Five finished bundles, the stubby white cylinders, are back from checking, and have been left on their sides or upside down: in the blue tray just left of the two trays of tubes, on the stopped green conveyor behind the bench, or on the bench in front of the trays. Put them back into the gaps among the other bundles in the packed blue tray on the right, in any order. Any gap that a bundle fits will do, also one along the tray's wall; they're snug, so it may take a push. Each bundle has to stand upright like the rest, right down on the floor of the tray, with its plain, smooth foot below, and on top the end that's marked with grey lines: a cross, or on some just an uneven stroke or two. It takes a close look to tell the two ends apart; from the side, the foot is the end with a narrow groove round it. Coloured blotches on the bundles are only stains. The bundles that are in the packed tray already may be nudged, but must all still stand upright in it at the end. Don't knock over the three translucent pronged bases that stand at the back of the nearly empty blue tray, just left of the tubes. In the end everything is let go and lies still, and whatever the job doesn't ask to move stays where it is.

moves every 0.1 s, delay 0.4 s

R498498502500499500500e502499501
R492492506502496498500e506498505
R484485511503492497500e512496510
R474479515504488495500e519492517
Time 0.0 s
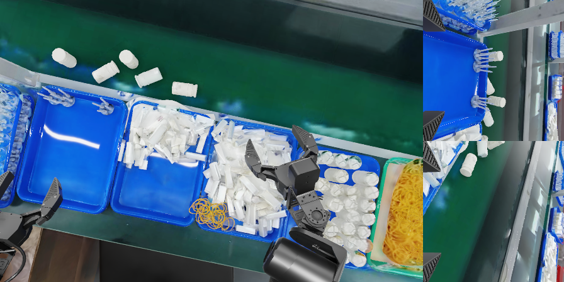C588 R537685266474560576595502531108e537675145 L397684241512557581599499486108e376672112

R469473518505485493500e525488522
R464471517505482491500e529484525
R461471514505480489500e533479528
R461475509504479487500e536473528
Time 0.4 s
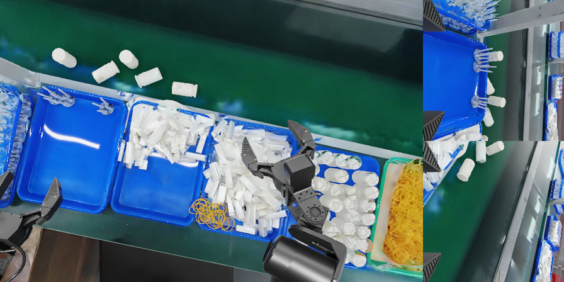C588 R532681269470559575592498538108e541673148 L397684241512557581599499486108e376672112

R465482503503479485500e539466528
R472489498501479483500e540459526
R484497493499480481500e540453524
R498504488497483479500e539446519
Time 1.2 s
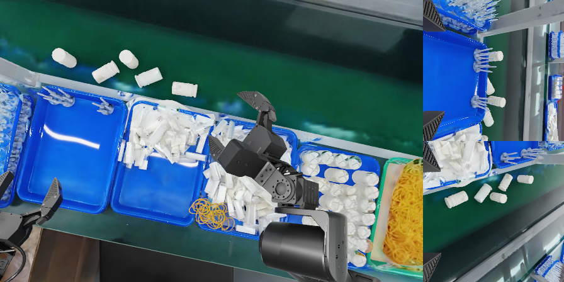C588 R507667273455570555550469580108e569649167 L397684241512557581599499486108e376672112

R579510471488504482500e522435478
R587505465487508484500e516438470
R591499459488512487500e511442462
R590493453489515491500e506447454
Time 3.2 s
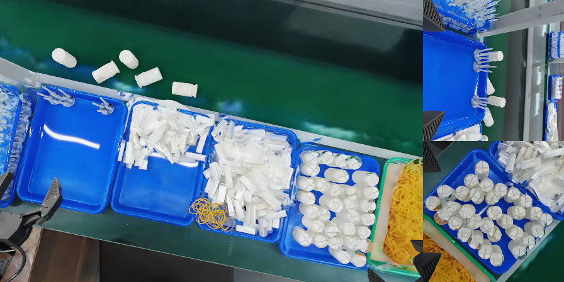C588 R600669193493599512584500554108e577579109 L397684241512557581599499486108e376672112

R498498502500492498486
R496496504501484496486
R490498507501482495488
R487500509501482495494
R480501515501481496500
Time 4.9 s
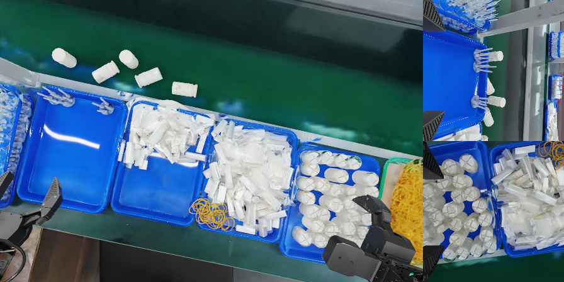C588 R578671214503598519531481593093e581579118 L397684241512557581599499486108e376672112

R478506520503490497500
R471508524503488498500
R480505515502492499500
R481505515502493499500
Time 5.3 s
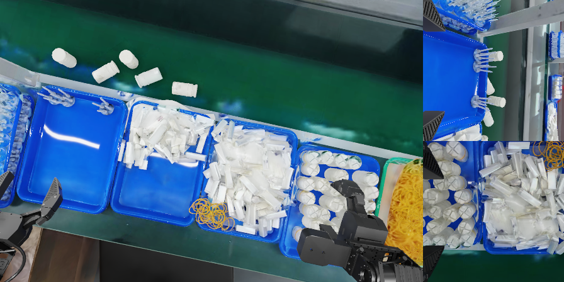C588 R569673222503597523517477596093e584582126 L397684241512557581599499486108e376672112

R477506521502491498500
R470508523502489498500
R481506515502493499500
R481507515502493500500
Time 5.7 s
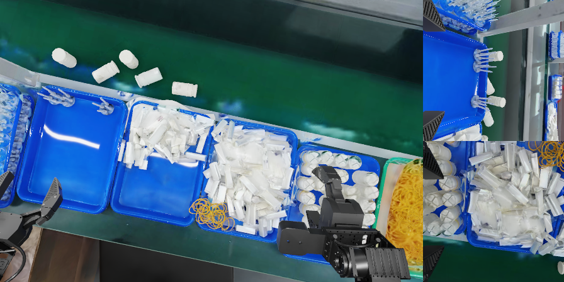C588 R561675230503596527504473596093e587586134 L397684241512557581599499486108e376672112

R477507521502491498500
R471509523502489498500
R481506515501493500500
R482507514501493500500
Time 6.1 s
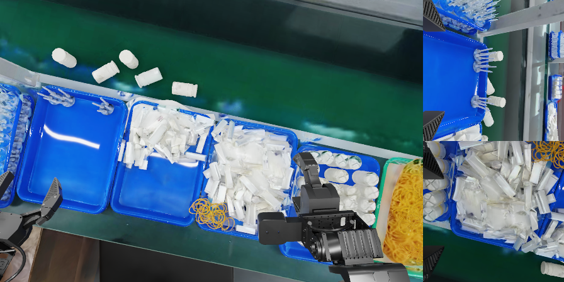C588 R552677238502595531492470595093e589592143 L397684241512557581599499486108e376672112

R478507521502491498500
R471510522501490499500
R480507515501493500500
R482507516501493499500
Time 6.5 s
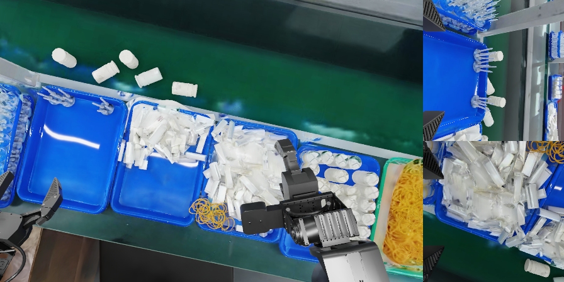C588 R543680246500594533479467592093e589599152 L397684241512557581599499486108e376672112

R478508520501491498500
R471510523501490499500
R481507515501494499500
R482507515500493499500
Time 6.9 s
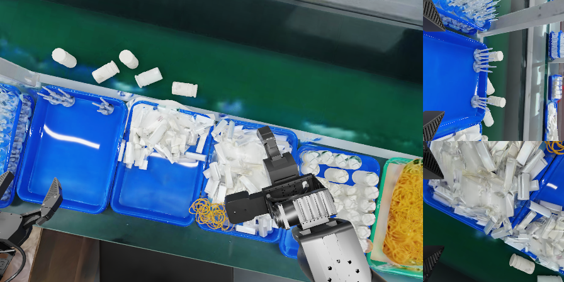C588 R535683253498594535468466588093e588608161 L397684241512557581599499486108e376672112

R478509520500491497500
R473510524501490497500
R480507515500493499500
R483507516500494498500
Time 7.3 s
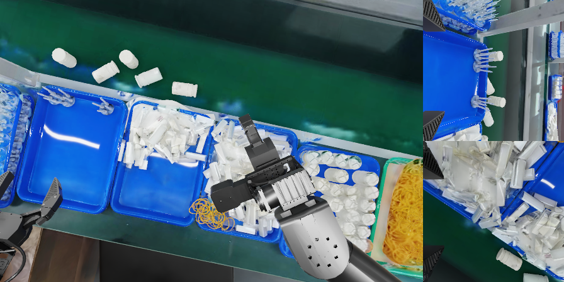C588 R526686261496593536456466583093e584616169 L397684241512557581599499486108e376672112

R479509521500491497500
R472511522500489497500
R484506515500494497500
R483507515499493497500
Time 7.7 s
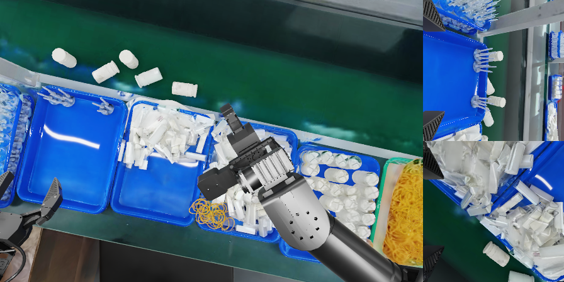C588 R518689269495593536446467577093e579622178 L397684241512557581599499486108e376672112

R478510520499490495500
R477510520500491495500
R477511521500490495500
R476513522499488494500
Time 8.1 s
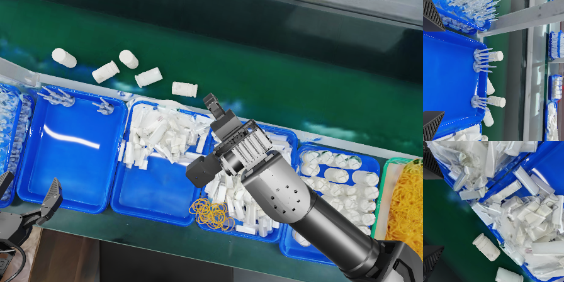C588 R509693276495594535435470570093e572627187 L397684241512557581599499486108e376672112

R481508517500492495500
R482509517500491494500
R479514520499488492500
R476514521500487492500
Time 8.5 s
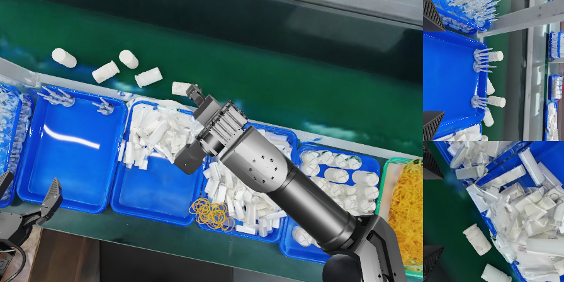C588 R500698284497594533423476559093e562629197 L397684241512557581599499486108e376672112

R480512518501487493500
R489509511500492495500
R492508509500493495500
R492509509501491495500
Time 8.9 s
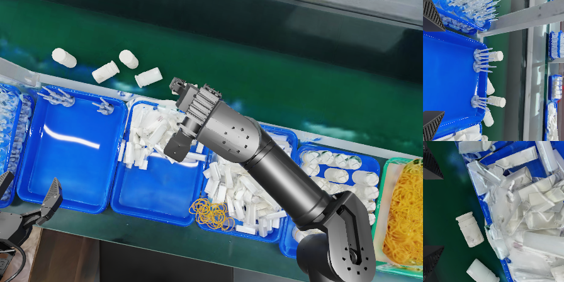C588 R492703291500595532413484546093e550628206 L397684241512557581599499486108e376672112

R492509507501491495500
R495507505500493496500
R496506504500494497500
R498506504501494497500
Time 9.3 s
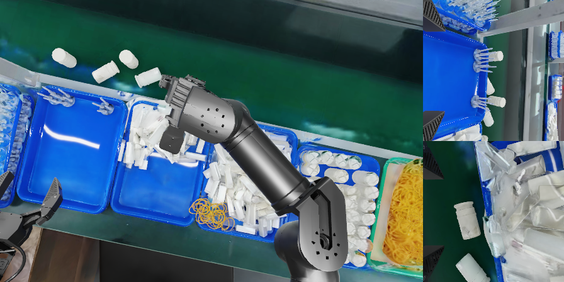C588 R487707296503594533406491533093e540626212 L397684241512557581599499486108e376672112

R498507502501493497500
R498507501500493497500
R498506502500493497500
R499503502501496498500
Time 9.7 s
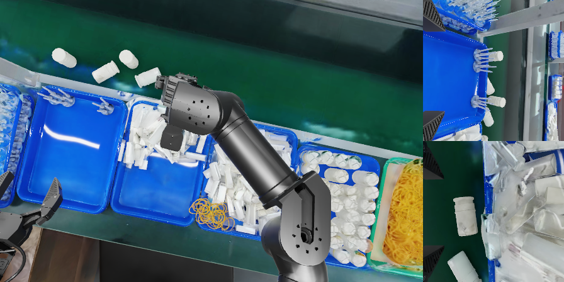C588 R484710298504594534403496523093e533625214 L397684241512557581599499486108e376672112

hold
hold
hold
hold
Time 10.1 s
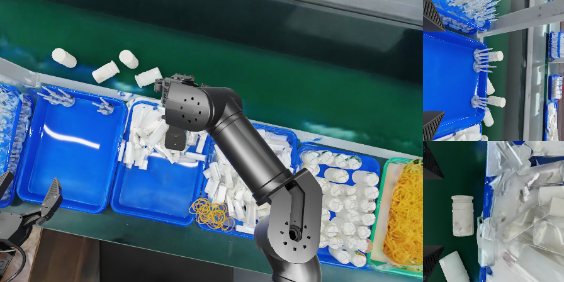C588 R484713299504594535401499514093e530624216 L397684241512557581599499486108e376672112

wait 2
R498515501
R497529502
R496533499
R497530498 Le487495499
R497525498499500500495 Le483493499
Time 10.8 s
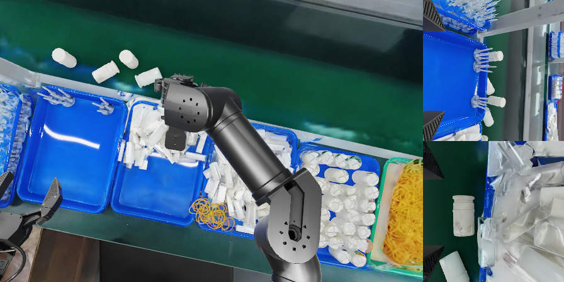C588 R484713300504593536401499513093e529625216 L397684241512557581599499486108e376672112

R497522498499500500495 L496502500
R498512499500500499467 L498501500
R499504499500500499469
R499500500500500500477
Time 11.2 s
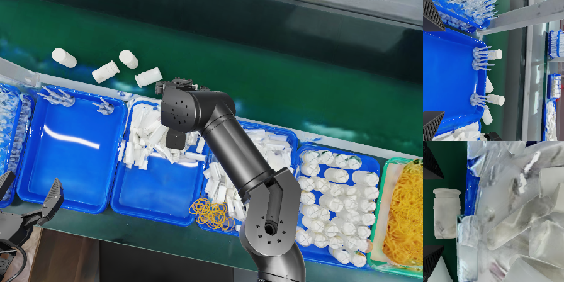C588 R482725300504593536401499513093e523628216 L397684241513557581599498486108e374671112

R499500500500500500488
R499500500500500500488
R499500500500500500488
R500485500 L500493500500500500460
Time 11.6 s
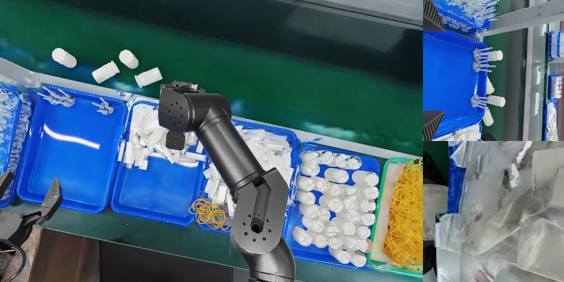C588 R482729300505593535401500513073e519630215 L397684241513557581599498486108e372670112

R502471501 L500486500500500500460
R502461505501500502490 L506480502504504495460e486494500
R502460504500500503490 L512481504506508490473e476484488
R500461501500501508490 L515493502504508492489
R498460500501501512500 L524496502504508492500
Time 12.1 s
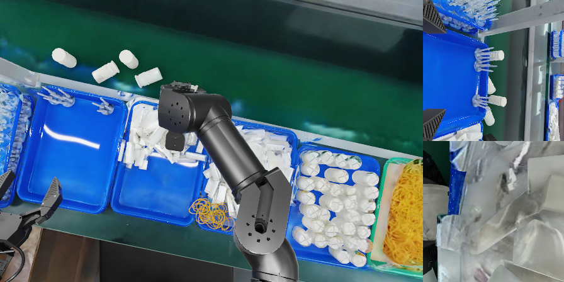C588 R483727299506594535401501513073e522629215 L397683240513558581599498486097e371671113

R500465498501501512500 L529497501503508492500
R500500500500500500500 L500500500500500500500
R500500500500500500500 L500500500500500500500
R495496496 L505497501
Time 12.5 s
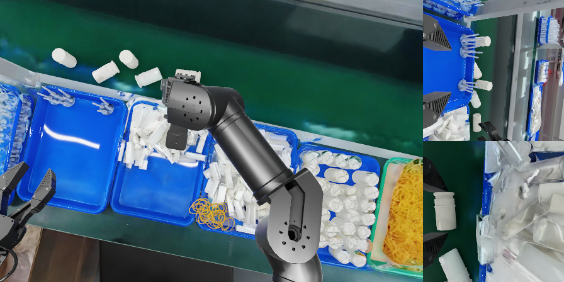C588 R483712299499594535401493514061e531624216 L403676242528549583596488475063e366668112

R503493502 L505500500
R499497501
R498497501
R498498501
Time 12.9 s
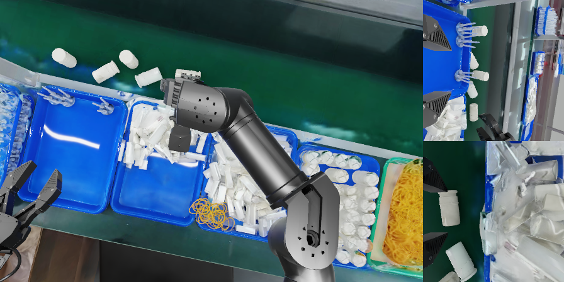C588 R483708298494594535402488514061e536622215 L407675242532547582595485471062e366667112

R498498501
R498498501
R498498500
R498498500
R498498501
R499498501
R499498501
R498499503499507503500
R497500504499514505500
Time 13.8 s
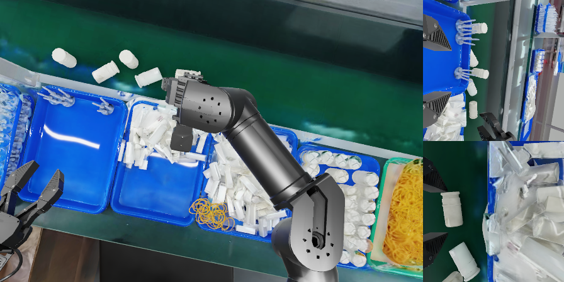C588 R483707298493593535402488515061e537622214 L407675242533546582594485471062e366667112

R496502504498517506500
R495503502497517507500
R495502504498517507500
R493502503498516506500
R493502502498516506500
R493502503498516507500
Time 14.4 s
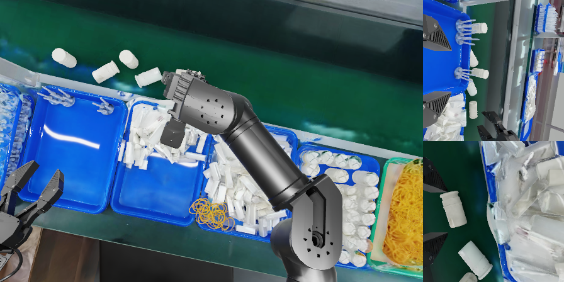C588 R483707300494594534408482535061e538625213 L407675242533546582594485471062e366667112

R494502503498516506500
R494502503498516506500
R492502503498516507500
R494502503498517507500
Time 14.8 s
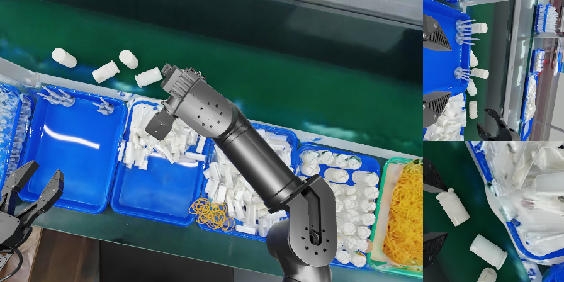C588 R482708302495594533422475557061e537629212 L407675242533546582594485471062e366667112

R494501503498516506500
R494502503498516506500
R494502504498517507500
R495502504498517507500
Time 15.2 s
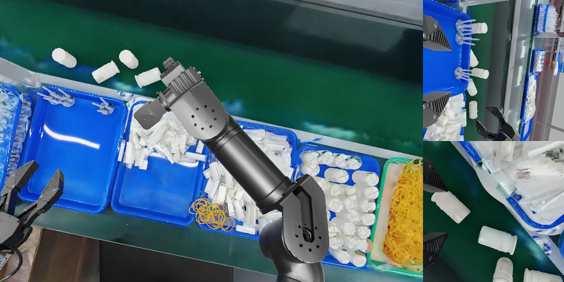C588 R481709304495594532441471575061e534632212 L407675242533546582594485471062e366667112

R494502504498516506500
R494502504498516506500
R494502504498517506500
R495502505498517506500
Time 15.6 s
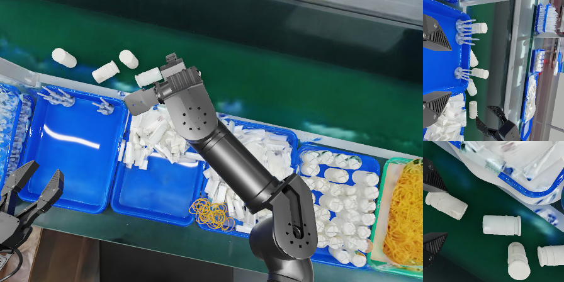C588 R480710306495595531464469588061e530635211 L407675242533546582594485471062e366667112

R494501505498517507500
R495501504498517507500
R496501502499509504500
R497501501
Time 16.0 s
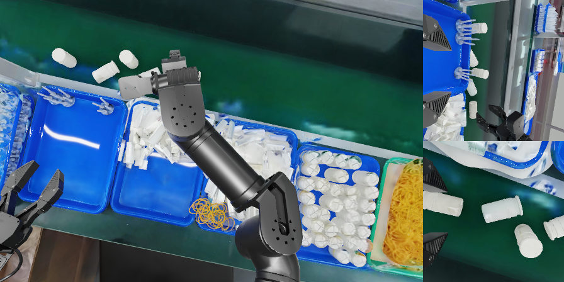C588 R479711308495595530489470595061e524636212 L407675242533546582594485471062e366667112

hold
hold
R498499500
R498499500
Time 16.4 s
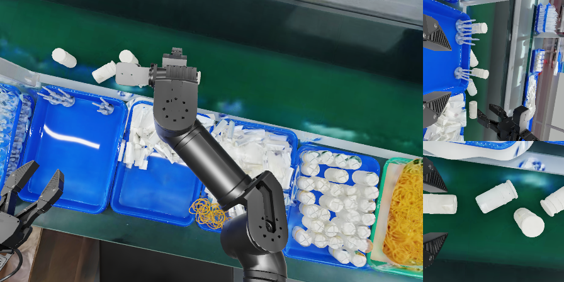C588 R477711309494595529508471595061e518636212 L407675242533546582594485471062e366667112

hold
hold
hold
R501512501500502500500
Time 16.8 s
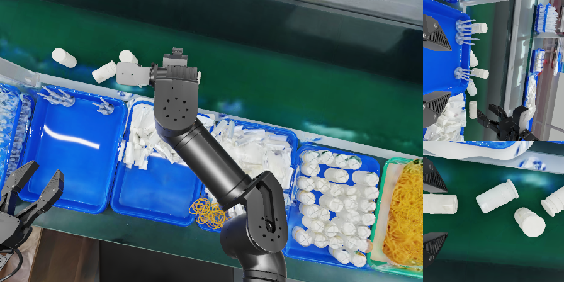C588 R477711309494595529508471595061e518637212 L407675242533546582594485471062e366667112

R503525501499503500500
R503531498
R503528499
R503522500 Le493496499
R502518500 Le492495499
R502512500
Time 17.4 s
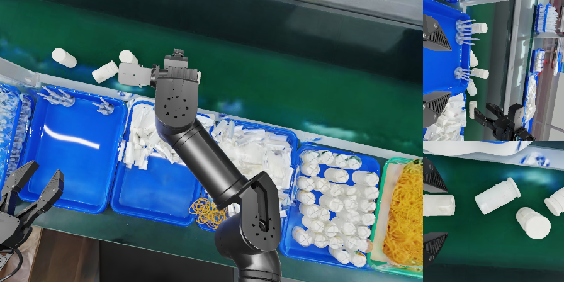C588 R478717309494595529510472595061e515637212 L407675242533546582594485471062e366667112

R501507499
R501503500500500500463
R500502500500500500463
R499501500500500500472
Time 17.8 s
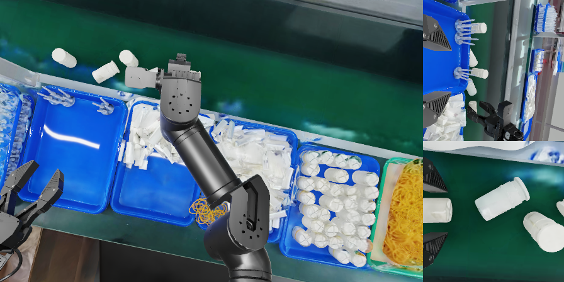C588 R479726310494596529511472595061e510638212 L407675242533546582594485470062e364666112

R499500500500500500488
R499500499500500500488
R499500499500500500488
hold
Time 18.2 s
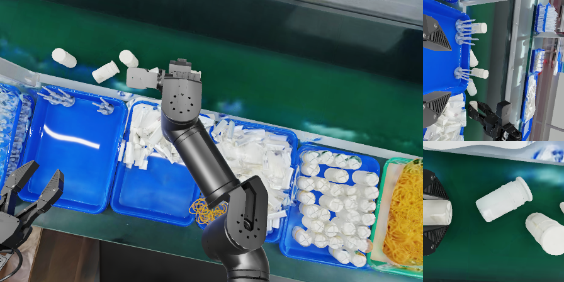C588 R479727310494596529511472595037e509638211 L407675242533546582594485471062e364666112

hold
R500486500 L500492500
R498472500 L500484500
R496464502 L503481503505505498500e489494500
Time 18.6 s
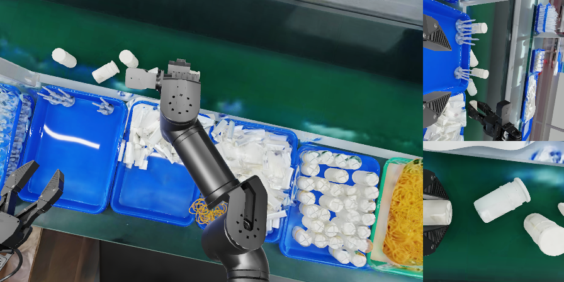C588 R478727309494596529511472595037e510638211 L407675242533546582594485471062e364666112

R496463502e520486507 L507485503508509495500e483485491
R498462499500497507490e534487505 L514497501507511495500
R502460499500495512490 L521499502507511495500
R507472499500498510490 L518501500504508496500
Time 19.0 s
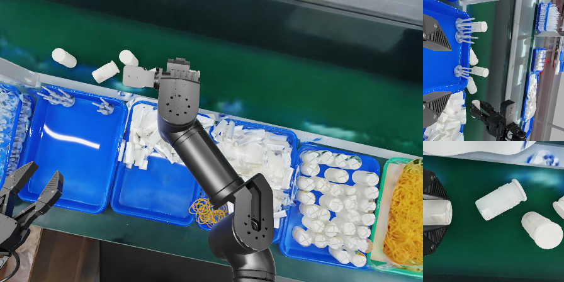C588 R478721309494596528512473596037e514638212 L409672242536545582593484468062e363667113

R504474493499498510490 L522502501504507496500
R501472485498496513490 L531500503506509495500
R506472490499497511490 L531500503505509495500
R506474487499497511490 L531500504505508495500
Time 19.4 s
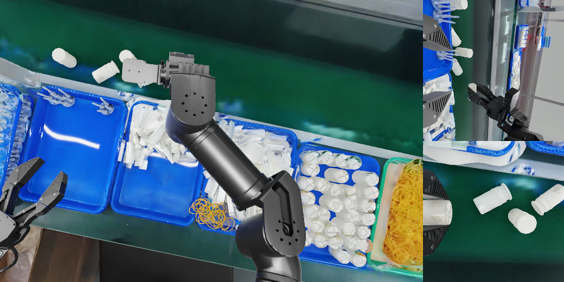C588 R478706308483595527511475596037e526634212 L415668243550533580586481453062e359663112

R504472482499496512490 L534500505506509495500
R508472482499497512490 L536501504506509495500
R507473480499497512490 L535500504506508496500
R507473478499497512490 L536500504505508496500
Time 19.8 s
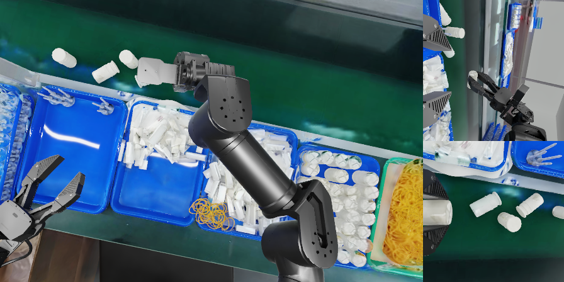C588 R478696302466591523510479597037e539634209 L426668244561524576579480442062e359665115

R508474477499497511490 L536499505505508495500
R509475476499497512490 L537499505506509495500
R509475475498497512490e527497480 L537499505506509495500
R510477476498497511490e525495480 L535499505505508496500
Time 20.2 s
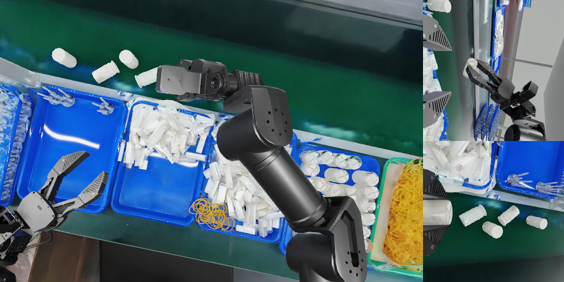C588 R480684294449584520509483598037e551635203 L440669245571513569570481431062e362670122

R509476477499497511490 L536498505506508496500
R509478475499497512490 L537496505507509495500
R509480477499497512490 L534497505506509495500
R509481476498497513490 L533495505506510495500
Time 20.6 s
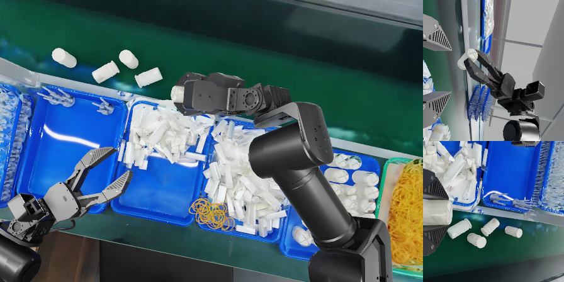C588 R483674283434574515507487599037e562635194 L455669247580503560560482422062e368675131

R509480474498496514490 L534492505507511494500
R508487481499497510490 L525493504506507496500
R508486481498498511490 L522491504506508496500e507500529
R506482476498496514490 L523487503507511495500e507498535
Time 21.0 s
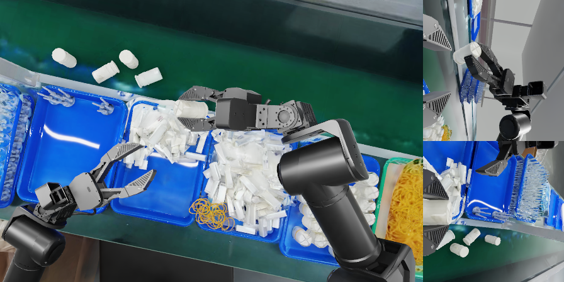C588 R485664273421561510504490599037e569634186 L469668248587492549548486413062e375679140

R507488483499497510490 L517490503506508497500
R506491486498499507490 L513491503504505497500
R505489486499499506490 L511491501503505497500
R505490487500499505490 L509491502503504497500e498495519
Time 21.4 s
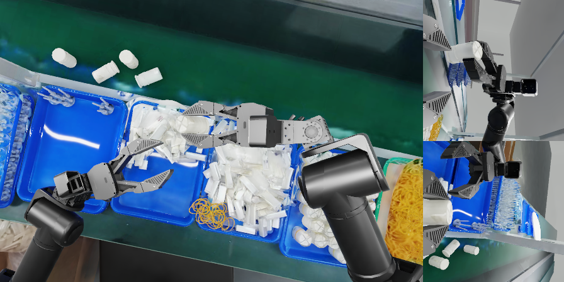C588 R487656264411545504501492600037e574635178 L480664248592482536535491407062e382680151

R504492489499499504490 L507493502503503498500e494495519
R503494492499499503490 L507497501503503500500
R502495493500499503490 L506495500502503499500
R501495494 L505495500
